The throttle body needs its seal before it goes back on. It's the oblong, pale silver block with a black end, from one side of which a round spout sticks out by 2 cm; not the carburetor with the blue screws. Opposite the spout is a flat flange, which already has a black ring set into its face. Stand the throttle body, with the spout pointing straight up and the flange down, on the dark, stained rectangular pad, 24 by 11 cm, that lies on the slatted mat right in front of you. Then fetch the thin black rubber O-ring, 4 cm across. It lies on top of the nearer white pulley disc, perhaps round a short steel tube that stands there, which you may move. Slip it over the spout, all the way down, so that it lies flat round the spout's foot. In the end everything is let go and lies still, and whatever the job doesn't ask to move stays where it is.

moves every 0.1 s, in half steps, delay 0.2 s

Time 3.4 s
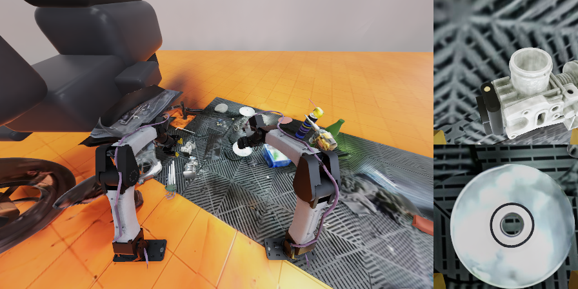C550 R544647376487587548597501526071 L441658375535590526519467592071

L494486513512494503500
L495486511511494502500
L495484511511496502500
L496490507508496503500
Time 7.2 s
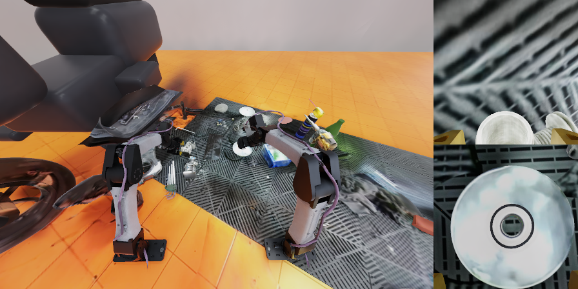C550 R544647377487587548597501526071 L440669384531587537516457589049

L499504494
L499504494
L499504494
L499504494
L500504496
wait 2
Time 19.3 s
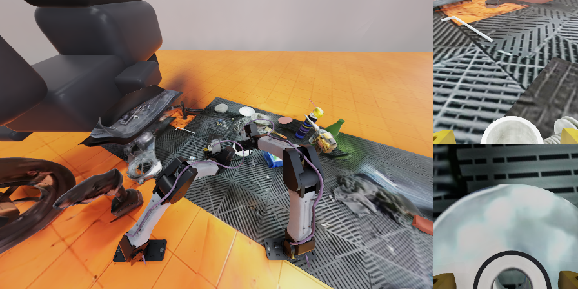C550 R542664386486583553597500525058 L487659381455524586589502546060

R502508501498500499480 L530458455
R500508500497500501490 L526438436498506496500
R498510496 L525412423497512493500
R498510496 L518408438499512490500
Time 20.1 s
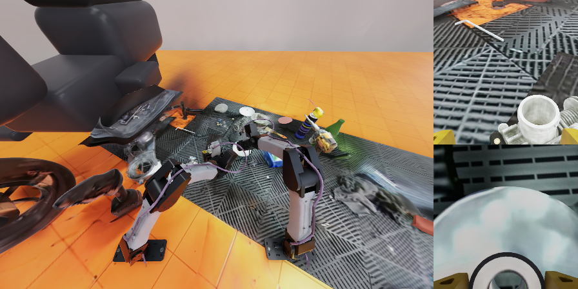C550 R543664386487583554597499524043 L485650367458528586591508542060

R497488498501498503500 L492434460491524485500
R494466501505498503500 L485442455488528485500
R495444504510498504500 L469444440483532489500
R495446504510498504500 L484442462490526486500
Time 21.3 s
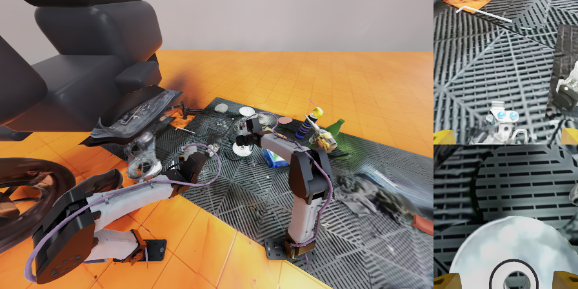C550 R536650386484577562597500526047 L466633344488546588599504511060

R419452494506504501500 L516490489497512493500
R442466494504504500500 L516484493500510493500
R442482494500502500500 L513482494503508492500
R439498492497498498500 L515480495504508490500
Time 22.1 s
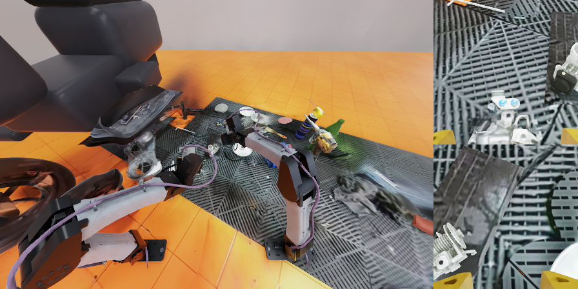C550 R512643383479575563595500532039 L466635343491549586600506506060

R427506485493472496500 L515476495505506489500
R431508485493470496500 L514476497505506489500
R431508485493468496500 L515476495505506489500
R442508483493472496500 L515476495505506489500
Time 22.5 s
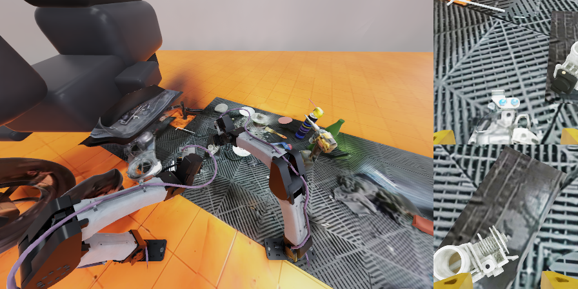C550 R501643382473576560591500541039 L466635343491549586600506506060

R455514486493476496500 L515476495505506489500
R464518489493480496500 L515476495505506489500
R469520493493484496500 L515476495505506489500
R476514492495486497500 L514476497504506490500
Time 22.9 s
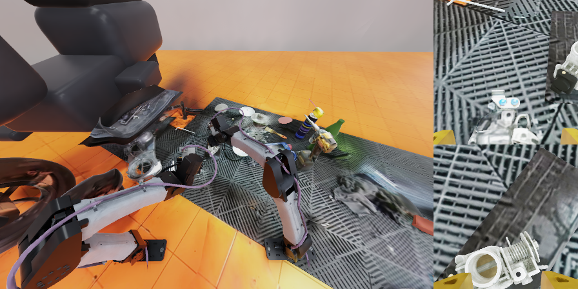C550 R494645381469578555586500550039 L466635343492549587600506506060

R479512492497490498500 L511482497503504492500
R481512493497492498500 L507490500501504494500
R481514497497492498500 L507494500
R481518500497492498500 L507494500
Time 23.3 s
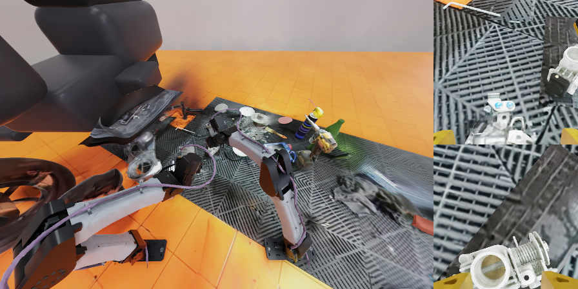C550 R492647381468579552585499553039 L466633343494549587600503505060

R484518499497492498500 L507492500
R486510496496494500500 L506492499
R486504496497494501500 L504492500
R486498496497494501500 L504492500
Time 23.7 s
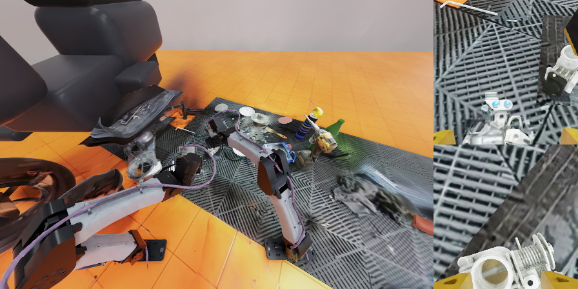C550 R492650381469580551585499553039 L467633342495549587600503504060

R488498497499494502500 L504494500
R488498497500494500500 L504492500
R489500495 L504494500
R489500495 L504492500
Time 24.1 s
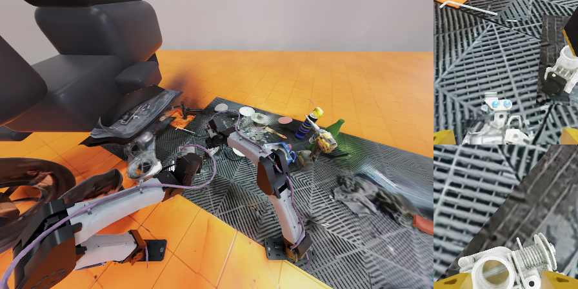C550 R491650381468580550584500554039 L467633342495549587600503504060

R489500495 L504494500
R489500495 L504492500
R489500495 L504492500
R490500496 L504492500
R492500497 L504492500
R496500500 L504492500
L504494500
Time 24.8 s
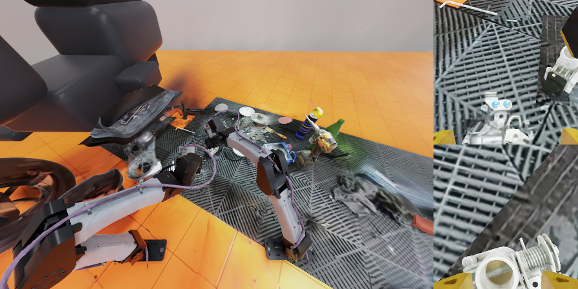C550 R490650381467580550583499555039 L467633342496549587600503504060

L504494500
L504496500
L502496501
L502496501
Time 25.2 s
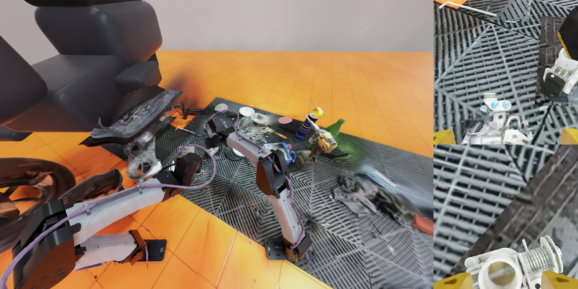C550 R490650381467580549583499556039 L467632342496549587600502503060

L502496501
L502496501
L502496501
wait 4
R530498505499506502500
R560498507501512503500
R556498505502512501500
R576474515505516503509
R582442528514518509509
R594444526515520507505
R602448526515522507505
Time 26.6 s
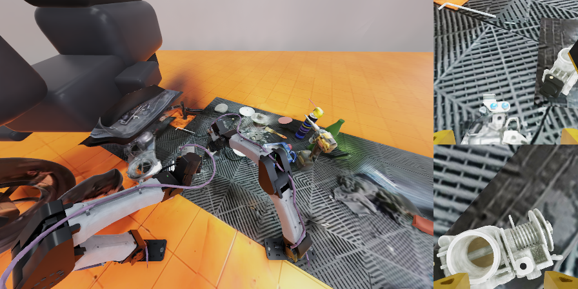C550 R498656379471583547585501552047 L467632342496549587600502503060

R599450527515522507505
R594452524515522507500
R594456524516522505500
R597458523516522505500
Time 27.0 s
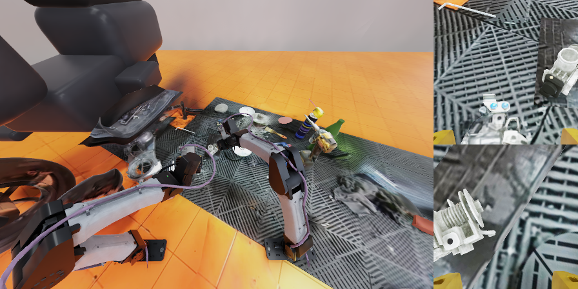C550 R514655382475583550590501544051 L467632342496549587600502503060

R595460522514522504500
R597464523514522504506
R592466520514520504506
R582468516514518504500
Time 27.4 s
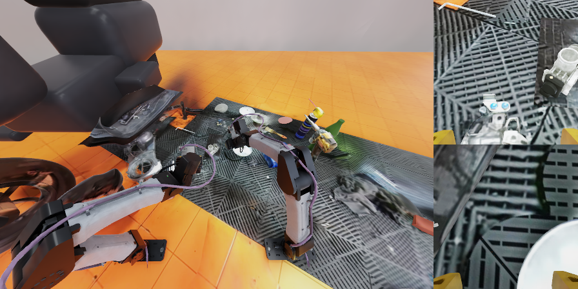C550 R527656384480582554594501535054 L467632342496549587600502503060

R561464512512514503500
R545470512512510503500
R535478508511508502500
R535484505507508500500
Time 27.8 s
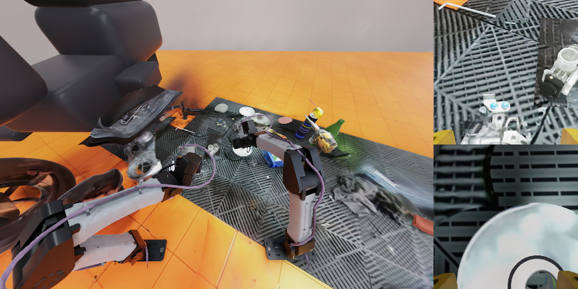C550 R537657386483581556596501528057 L467632342496549587600502503060

R530480505507508500500
R523482505506506501500
R519488503504506500500
R518494502504506500500
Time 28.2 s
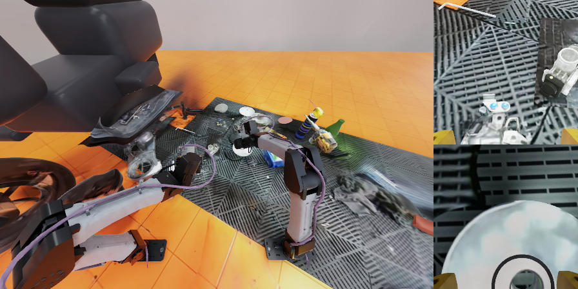C550 R539658386484581556596501527057 L467632342496549587600502503060

R521500501503506499500
R521506501
R521510501501504498500
R519508500
R519508500
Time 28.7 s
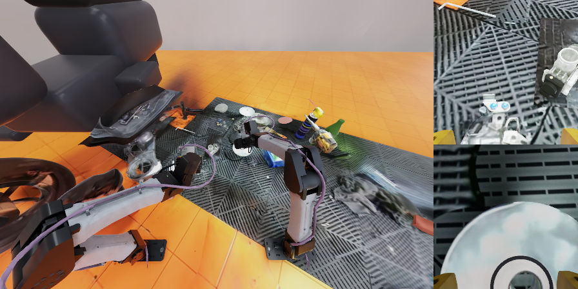C550 R539658386484581556596501527057 L467632342496549587600502503060

R519508500
R519508500
R519508500
R519508500
R519508500
R517506499
R510502499
R504496500
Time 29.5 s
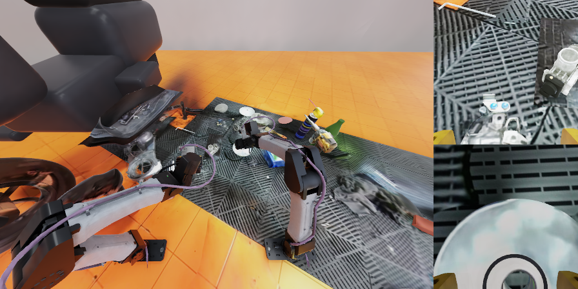C550 R541660386485582556597501525057 L467632342496549587600502503060

R499494502
R499494502
R500494500
R500494500
R500494500
R500494500
R500494500
R500494500
R500494500
R500494500
R500496500
R500496500
R500494500
R500494500
R500494500
R500500500500500500500
R501508498498502499500
R501510498
R501516498496502500500
R501522498
R501522498
R502528497494502499500
R502532497492502497500
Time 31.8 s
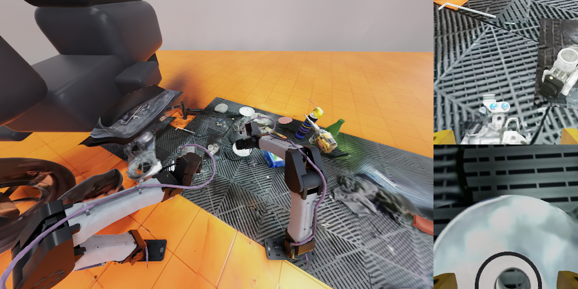C550 R542661386485582556597500525057 L467632343496548587600501503060

R502534497492502497500
R502534497492502497500
R502530497494502499500
R502530497494500499500
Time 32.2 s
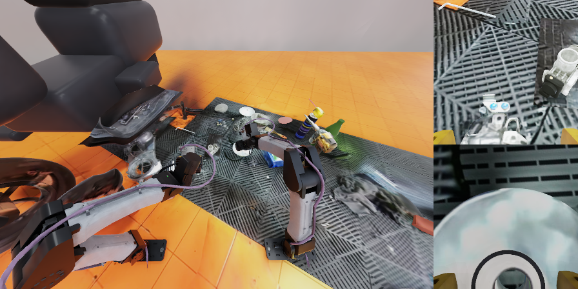C550 R542664386486583554597500525057 L467632343496548587600501503060

R500526496494500499500
R500524496494500499500
R501526494494500499500
R501526494494500499500
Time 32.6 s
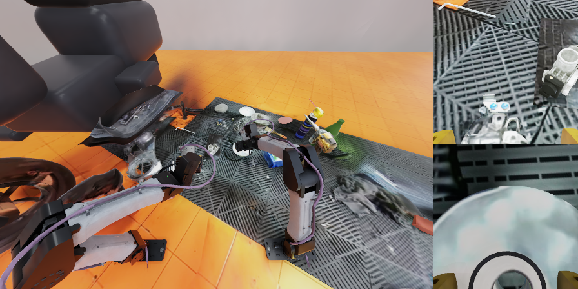C550 R542664386486583554597500525057 L467632343496548587600501503060

R501526494494500499500
R501526494492500497500
R501526494492500497500
R501524491491500499500
R501524491491500499500
R501524491491500499500
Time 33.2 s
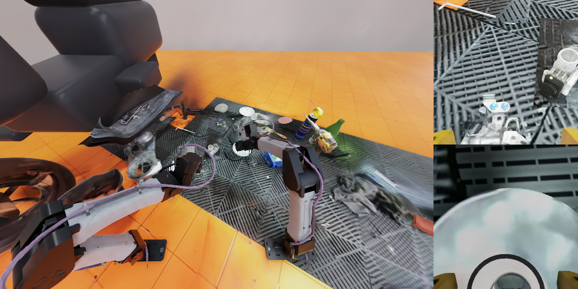C550 R542664386486583555597500525057 L467632343496548587600501503060

R501524491491500499500
R501524491491500499500
R501524491491500499500
R501524491491500499500
R501524491491500499500
R501524491491500499500
R500522488491500499500
R501522487491500499500
R500500500500500500500
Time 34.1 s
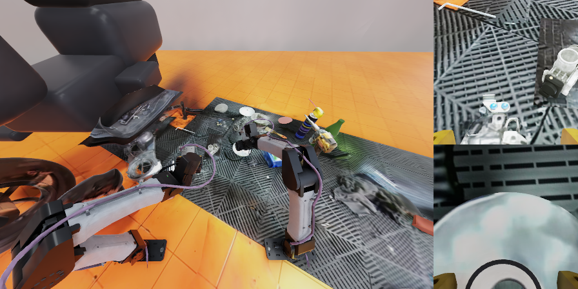C550 R542664387487582555597499525057 L467632343496548587600501503060

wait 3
R500488500502500501500
R499478502504500500500
R499478497
R499480490502500501500
R499480490
R497486489
R499490487500500500500
R499496487
R500502486497500498500
R500502486
R500502486
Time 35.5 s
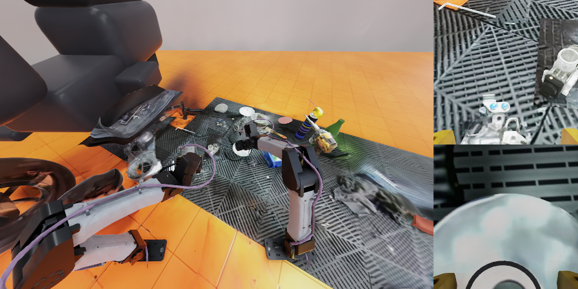C550 R542664387487582556597499525057 L467632343496548587600501503060

R498502485
R498502485
R500502486
R502502485
R502502485
R500502486
R500502486
R500502486
R502502485
R502502485
R503480488499500502500
R501460491503500502500
R499446490505500503500
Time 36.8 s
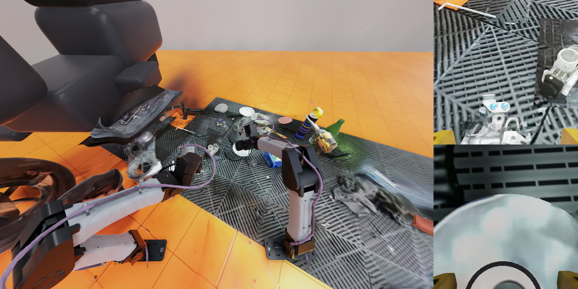C550 R542664387487582556597499525057 L467632343496548587600501503060

R497432493507500504500
R496438500510500504500
R495444508511500505500
R493450512513500506500
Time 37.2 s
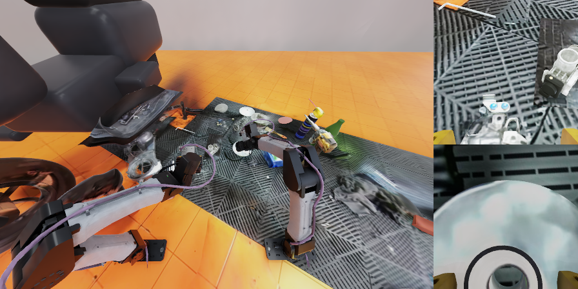C550 R543664385487584552597499525057 L467632343496548587600501503060

R493448515513500506500
R491448514513500506500
R491448514513500506500
R491448514513500506500
R491448514513500506500
R491448514513500506500
R491448514513500506500
R493454515513500506500
R494468513510500504500
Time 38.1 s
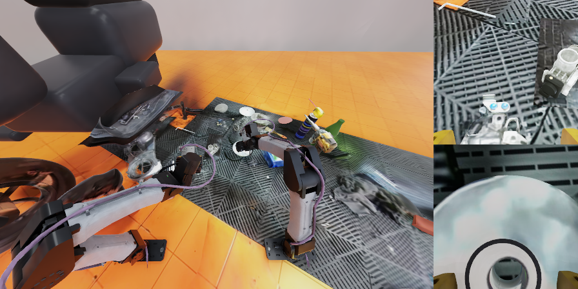C550 R543662385487584553597499524057 L467632343496548587600501503060

R495482511508500503500
R495486511506500501500
R495486511506500501500
R495486511506500501500
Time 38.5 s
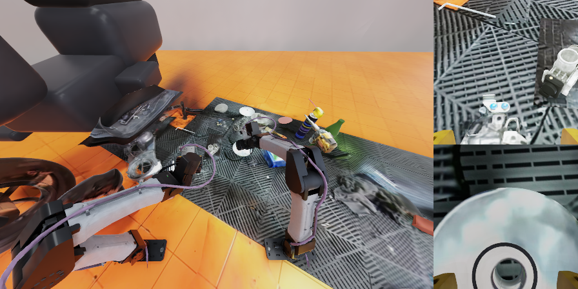C550 R543660385486582555597500525057 L467632343496548587600501503060

R497486512506500501500
R498486511506500501500
R498486511506500501500
R498486511506500501500
R498486511506500501500
R497486512506500501500
R496486510506500501500
R496488510
R496488510
R497488508
R497490508
R499490509
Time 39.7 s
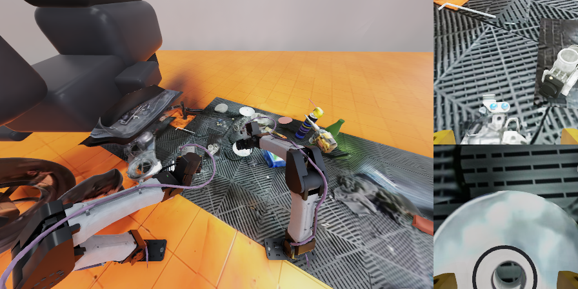C550 R543660385486582556597500525057 L467632343496548587600501503060

R497498508502500501500
R497508508
R496508507
R496516507497500501500
R497522505
R497526505
R497536501494500499500
R497540501491500499500
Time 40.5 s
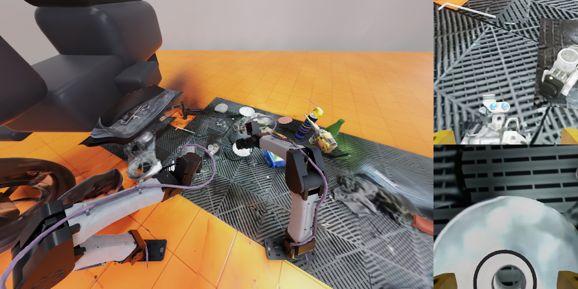C550 R542659386486581556597500525057 L467632343496548587600501503060

R498544499491500499500
R498550499489500498500
R499548497489500498500
R499544497491500499500
R498538499491500499500
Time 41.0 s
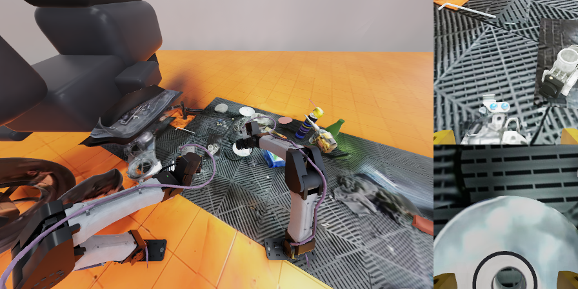C550 R542660386486582556597500525057 L467632343496548587600501503060

R498536499494500499500
R498536499494500499500
R499536497492500497500
R499536497492500497500
R499536497492500497500
R499536497491500499500
R499536497494500499500
R499532497494500499500
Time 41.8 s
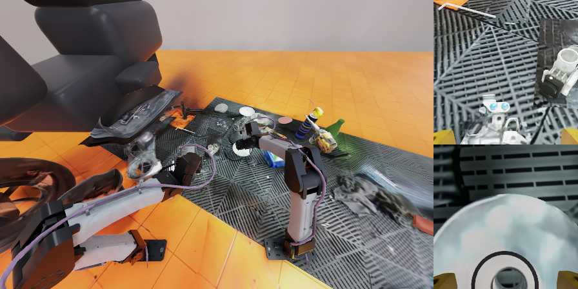C550 R542661386486582555597500525057 L467632343496548587600501503060

R499526497
R499526497
R499526497
R499526497
R499522497
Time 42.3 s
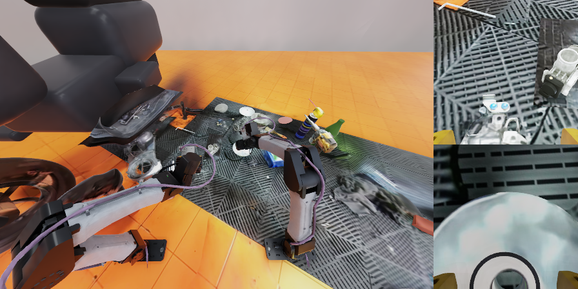C550 R542662386486583555597500525057 L467632343496548587600501503060

R499514497
R498504499
R498504499
R498506499
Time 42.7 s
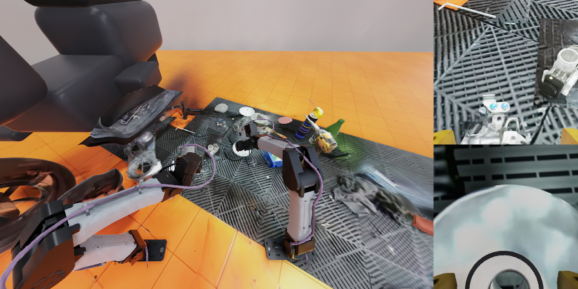C550 R542664386487584553597500525057 L467632343496548587600501503060

R499510497497500501500
R499510497497500501481
R498510499497500501481
R498510496497500501489
R500512493
R500514493
